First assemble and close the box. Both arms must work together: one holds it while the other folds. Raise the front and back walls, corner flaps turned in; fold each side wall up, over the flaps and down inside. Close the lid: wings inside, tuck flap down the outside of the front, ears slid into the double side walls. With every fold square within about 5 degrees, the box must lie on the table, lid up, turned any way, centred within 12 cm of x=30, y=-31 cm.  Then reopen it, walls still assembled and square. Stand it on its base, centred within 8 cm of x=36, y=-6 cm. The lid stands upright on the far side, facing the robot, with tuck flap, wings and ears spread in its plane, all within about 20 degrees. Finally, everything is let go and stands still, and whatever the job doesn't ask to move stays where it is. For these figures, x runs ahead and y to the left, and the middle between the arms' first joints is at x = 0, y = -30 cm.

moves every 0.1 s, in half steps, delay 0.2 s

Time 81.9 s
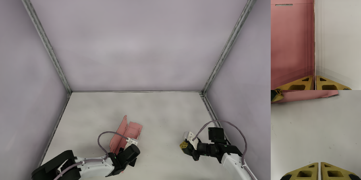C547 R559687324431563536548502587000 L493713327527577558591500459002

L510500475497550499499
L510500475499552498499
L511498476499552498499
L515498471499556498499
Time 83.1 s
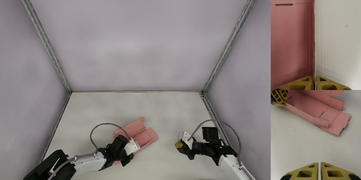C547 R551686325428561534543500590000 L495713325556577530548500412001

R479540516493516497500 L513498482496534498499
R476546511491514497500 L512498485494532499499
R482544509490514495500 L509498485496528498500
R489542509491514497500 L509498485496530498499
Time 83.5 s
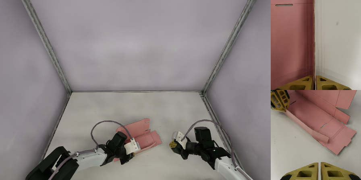C547 R544688326428560536544499590000 L496713325559578522534500406001

R494538509492512495500 L511500484494532499499
R494540506492512495500 L513500487494532499500
R497538502492510495500 L510498486494526499499
R497538502492510495500 L508500483494528499499
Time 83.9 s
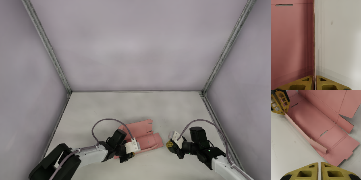C547 R541690327428560536545500589000 L496713325561578515523501403001

R498540501491510494500 L508500483493532500499
R498540501491510494500 L508500483492530498499
R502538499491510494500 L506500480492524498499
R506536498492510495500 L504500473492518498499
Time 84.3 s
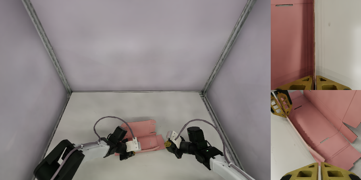C547 R539691328428560536545500589000 L498713326562578509512502401001

R508536497492510495500 L505500475492512498500
R508536495491508494500 L505500478490508499499
R508534495491508494500 L504500481490506499500
R508534495491508494500 L504500481490506499500
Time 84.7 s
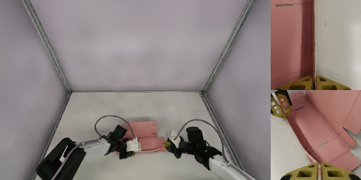C547 R538691328429559537546500589000 L498713326563578505505502400001

R508534495491508494500 L504500481490506499499
R508534495491508494500 L504500481490506499500
R508534495491508494500 L504500481492506498499
R508534495491506494500 L504500481492506498500
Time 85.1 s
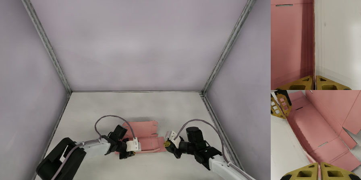C547 R538691328429560537546500589000 L498713326563578505505502400001

R508530497494506494500 L504500481492506498500
R506518498496504498500 L504500481492506498499
R503510501 L504500481492504498499
R503510501 L504500481490504499499
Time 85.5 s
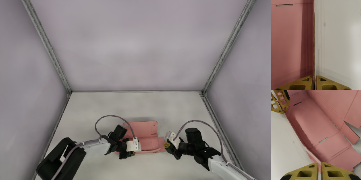C547 R539694328431562537548502588000 L498713326563578504505502400001

R502510499 L504500483492504498499
R503510498 L502500485492504498499
R503510498 L503498486492504498500
R503510498 L504500483492504498500
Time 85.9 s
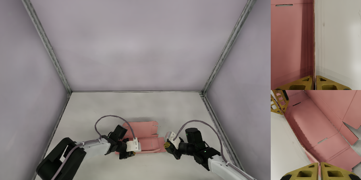C547 R539694328431562537548502588000 L498713326563578504504502400001

R503510498 L505500485493504500500
R503510498 L503500486493502500499
R502508499 L503500486493502500500
R503506501 L503500486493502500499
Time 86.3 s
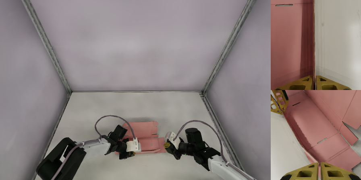C547 R539694328431562537548502588000 L498713325563578503504501400001

L503500486493502500499
L503500486493502500499
L501500487493502500500
L501500487493502500500
R504512528503492505500 L502498489494502499500
R505520556506482513500 L503498491494502499499
R502514556507480515500 L503498491494502499499
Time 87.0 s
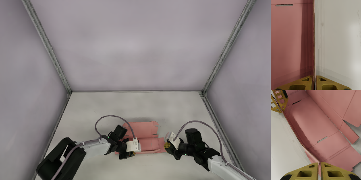C547 R539695328431562537548503587000 L498713325563578503504501400001

R494492568518470521500 L502498492494502499499
R483466585531462530500 L503498493
R484464579529466527500 L503498493
R487476572526464526500 L505498492
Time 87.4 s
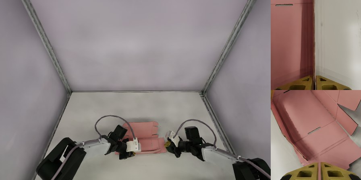C547 R542705334427562529544510589000 L498713325563578503504500400001

R487478561524462527500 L503498493
R491484560522466526500 L503498493
R491488549517474520500 L503498493
R488488534512482516500 L503500493
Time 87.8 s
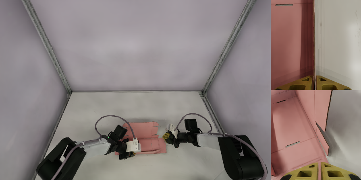C547 R541706347419553524532507594000 L498713325563578502503500400001

R488490529510486512500 L503498493
R490492525506490510500 L503500493
R492490524506492510500 L503500493
R492488524505492508500 L503500493
